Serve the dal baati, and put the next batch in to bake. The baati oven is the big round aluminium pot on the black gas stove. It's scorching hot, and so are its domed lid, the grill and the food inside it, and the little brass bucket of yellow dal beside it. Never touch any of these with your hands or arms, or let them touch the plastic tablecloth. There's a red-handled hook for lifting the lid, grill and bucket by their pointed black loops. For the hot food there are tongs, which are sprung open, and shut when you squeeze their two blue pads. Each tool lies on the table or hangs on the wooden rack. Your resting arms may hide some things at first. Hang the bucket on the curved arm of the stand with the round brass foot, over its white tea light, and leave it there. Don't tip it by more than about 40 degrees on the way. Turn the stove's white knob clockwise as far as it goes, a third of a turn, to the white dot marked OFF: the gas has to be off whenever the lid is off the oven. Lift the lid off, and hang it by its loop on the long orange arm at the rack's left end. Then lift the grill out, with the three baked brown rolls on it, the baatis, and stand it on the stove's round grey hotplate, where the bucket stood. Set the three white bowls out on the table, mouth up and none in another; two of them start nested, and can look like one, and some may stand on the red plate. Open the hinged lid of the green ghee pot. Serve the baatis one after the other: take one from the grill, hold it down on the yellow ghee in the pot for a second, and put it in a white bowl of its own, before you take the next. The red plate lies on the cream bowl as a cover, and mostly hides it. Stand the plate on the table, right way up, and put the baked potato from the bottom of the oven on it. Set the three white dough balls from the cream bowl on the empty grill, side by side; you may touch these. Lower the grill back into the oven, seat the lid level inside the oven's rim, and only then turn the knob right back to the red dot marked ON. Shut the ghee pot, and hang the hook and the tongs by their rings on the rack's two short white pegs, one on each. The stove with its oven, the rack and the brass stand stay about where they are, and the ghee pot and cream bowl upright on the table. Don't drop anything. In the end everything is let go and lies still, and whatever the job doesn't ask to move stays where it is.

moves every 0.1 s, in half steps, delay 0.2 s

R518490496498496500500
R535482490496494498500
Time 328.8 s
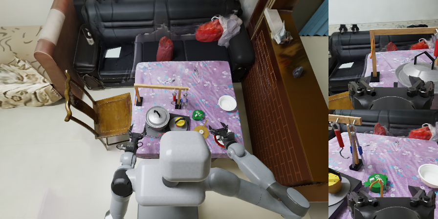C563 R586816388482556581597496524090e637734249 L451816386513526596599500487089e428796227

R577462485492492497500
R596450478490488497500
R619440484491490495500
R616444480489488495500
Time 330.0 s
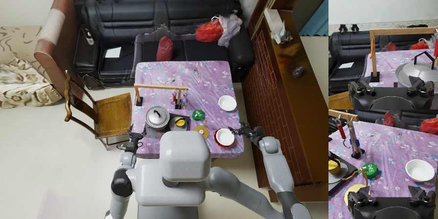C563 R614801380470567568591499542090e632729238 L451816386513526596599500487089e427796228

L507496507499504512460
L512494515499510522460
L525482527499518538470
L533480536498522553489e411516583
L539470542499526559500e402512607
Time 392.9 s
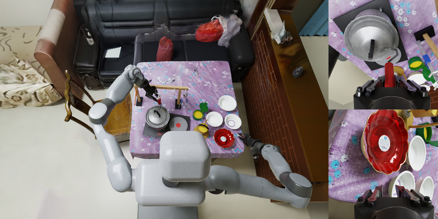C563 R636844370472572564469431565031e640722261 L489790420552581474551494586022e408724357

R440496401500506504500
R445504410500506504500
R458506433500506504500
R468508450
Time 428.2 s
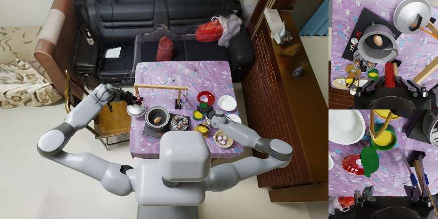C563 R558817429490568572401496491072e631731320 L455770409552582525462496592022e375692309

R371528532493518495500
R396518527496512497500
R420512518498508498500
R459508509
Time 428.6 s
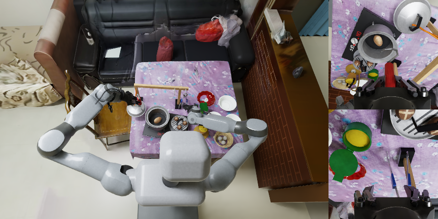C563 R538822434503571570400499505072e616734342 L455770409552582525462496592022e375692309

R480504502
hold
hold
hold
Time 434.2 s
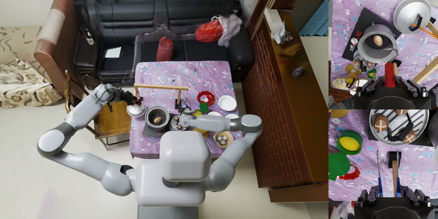C563 R531810420502571570400500502047e613729345 L455770409552582525462496592022e375692309

R463438398500492502500e492438503
R476476398502490498500
R480508404502490498500
R489538429498492498500e483482512
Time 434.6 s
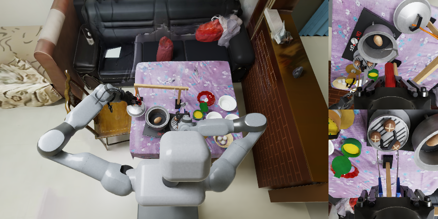C563 R525799399499570571400499499047e612721345 L455770409552582525462496592022e375692309

R491548459496492500500e478476515
R498526486
R500508496
hold
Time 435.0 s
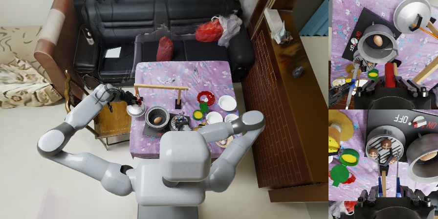C563 R524806391496572570400499495047e610719347 L455770409552582525462496592022e375692309

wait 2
R500514498500504500500
R502528496500506498500
R501544494e469498524
R500548496e470496522
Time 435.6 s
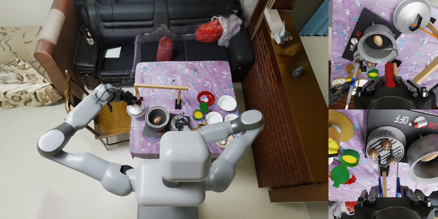C563 R524807391498571570400500498047e608719348 L455770409552582525462496592022e375692309

R502536500
R500528500
R500518498
R500508498
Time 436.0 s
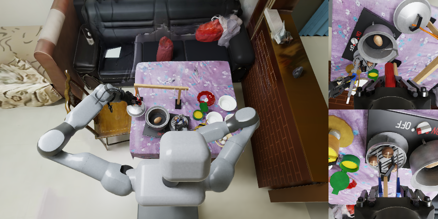C563 R524815391498571570400500498047e605719351 L455770409552582525462496592022e375692309

R500502498500500500481
R500502498500500500481
R500502498500500500487
R500502498500500500492
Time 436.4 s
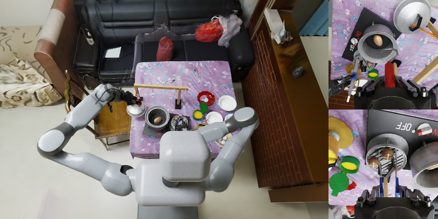C563 R524816391499571570400500498038e604720352 L455770409552582525462496592022e375692309

R500502498500500500492
R500502498500500500492
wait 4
R503480494
R507460489
R535444510
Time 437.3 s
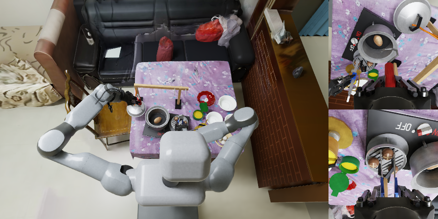C563 R525815390499572570400501498038e606718350 L455770409552582525462496592022e375692309

R564440529e579444422
R593458551e593454400
R605476568
R606508578502508500490
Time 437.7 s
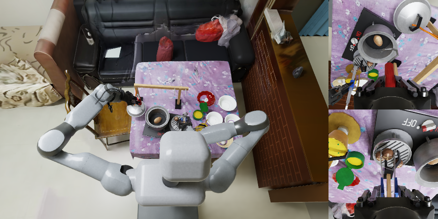C563 R533806393497572569400500495038e616713340 L455770409552582525462496592022e375692309

R599528583502508502490
R588544580
R584550580
R578556579
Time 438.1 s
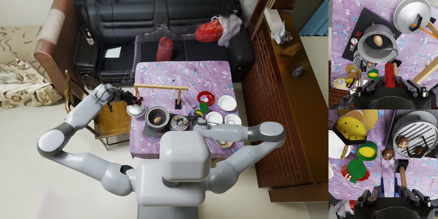C563 R551810409497571570400500496038e627713327 L455770409552582525462496592022e375692309

R576556577
R560544559
R545534543
R521518522
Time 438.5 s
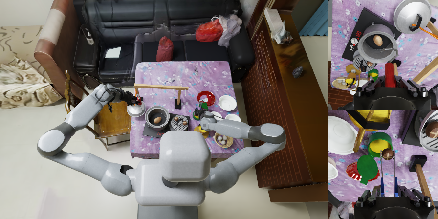C563 R564820424498571570400500498038e629716325 L455770409552582525462496592022e375692309

R509506507
hold
hold
R498518498
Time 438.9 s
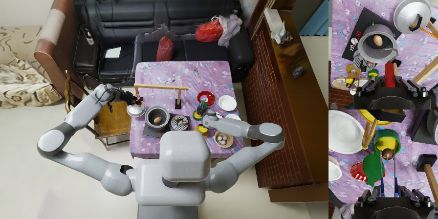C563 R567823427499571570400500498038e628718327 L455770409552582525462496592022e375692309

R496538497
R498552496
R500556496
R502544498
R502532498
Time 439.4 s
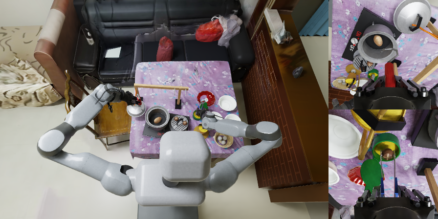C563 R566831426498571571400500498038e626720330 L455770409552582525462496592022e375692309

R500514500
R502508498
R502506498
R502504498
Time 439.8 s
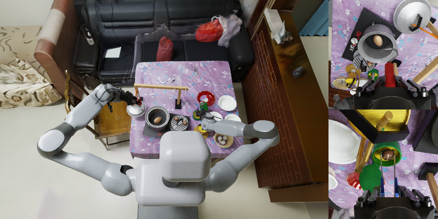C563 R566834427499571571400500498038e625722332 L455770409552582525462496592022e375692309

R502504498
R502504498
R502504498
R502504498
R502504498
R502504498
R502504498
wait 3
R500482498
R500464498
R510438497
R522418497
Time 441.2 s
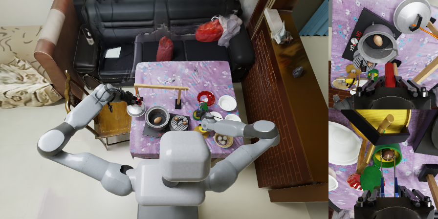C563 R567833425499573569400500498037e627720329 L455770409552582525462496592022e375692309

R560434481
R591454467
R613472486
R617472516
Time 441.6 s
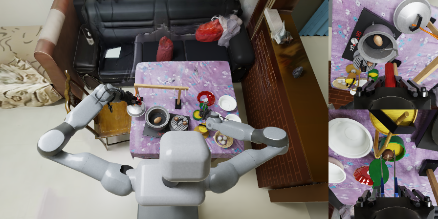C563 R577823419498573569400501496037e634719316 L455770409552582525462496592022e375692309

R617472550504504502490
R613476567504504502490
R606476580506504499490
R603478582506502497490
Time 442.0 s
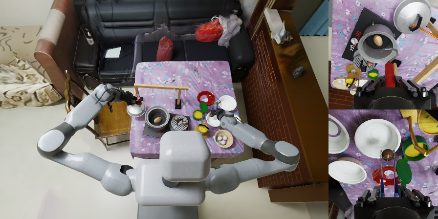C563 R598821425497573568400499497037e639721303 L455770409552582525462496592022e375692309

R597482583
R597488583
R594494581
R592498581
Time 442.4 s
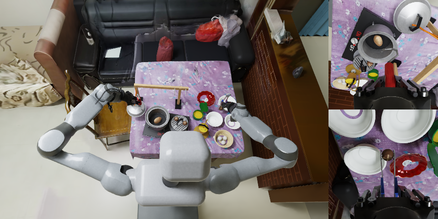C563 R620821441497572569400499497037e636719310 L455770409552582525462496592022e375692309

R566522561
R539544542
R510558517
R501554510
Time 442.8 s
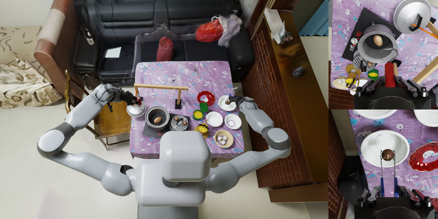C563 R631826451498571570400499498037e633720319 L455770409552582525462496592022e375692309

R495540507
R497528506
R495508509502500500514
R495496509502500500509
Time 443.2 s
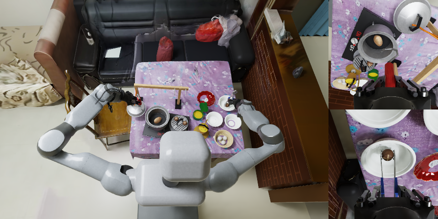C563 R632836451499572569400500498039e630723324 L455770409552582525462496592022e375692309

R495488511502498500505
R495488509
R495488509
R495488509
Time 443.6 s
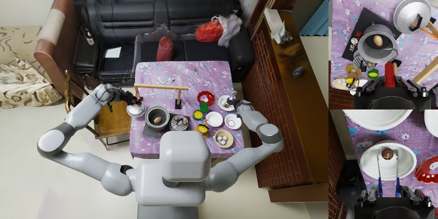C563 R632837451499572569400500498047e630724325 L455770409552582525462496592022e375692309

R497490508
R497490508
R497490508
R495490509
R495490509
R497490506
R497490506
R497492506
R497492506
R497492506
R497492506
R497492506
R497492506
R498494504
R498496502
hold
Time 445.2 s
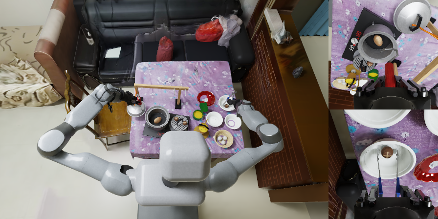C563 R632836452499572570400500498047e630724325 L455770409552582525462496592022e375692309

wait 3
R500478500
R500456500
R500432498
R497422494
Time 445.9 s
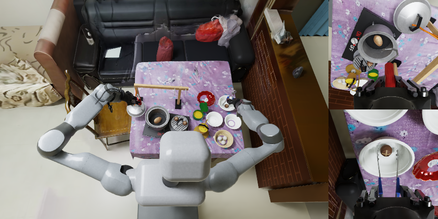C563 R631830452498572569400500497047e631721322 L455770409552582525462496592022e375692309

R460426469502492502500
R425436443502486502500
R405448427500484502500
R401446427502482504500
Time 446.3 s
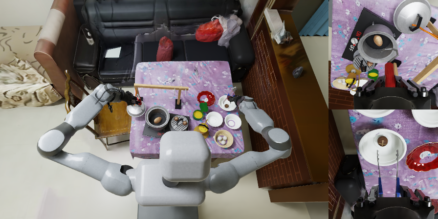C563 R623818446495572569400501492047e635718313 L455770409552582525462496592022e375692309

R393450434502482504500
R390458439500484502500
R379464448500482502500
R376466455500482502500
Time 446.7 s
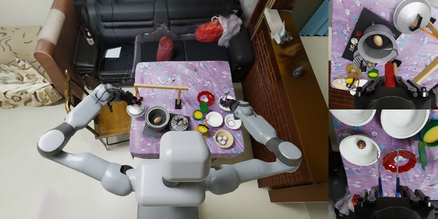C563 R599808431485572568402501478047e640720299 L455770409552582525462496592022e375692309

R373474463500482502500
R367480470500482502500
R364488476500482500500
R361496481500482500500
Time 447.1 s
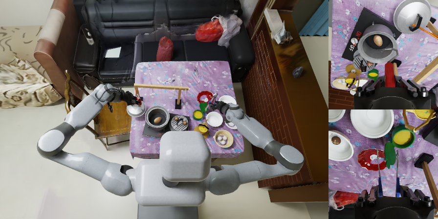C563 R577803425478571566405500468047e639718300 L455770409552582525462496592022e375692309

R361504481498482498500
R362508478498480498500
R361510470498478498500
R366514460498478498500
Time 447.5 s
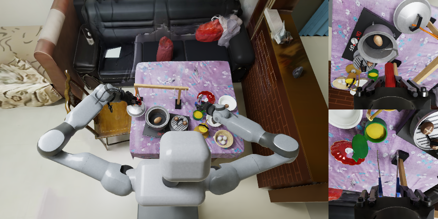C563 R547802421469571563410500456047e633711315 L455770409552582525462496592022e375692309

R375516449498476498500
R384518444498476498500
R414514454498482498500
R437512463498486498500
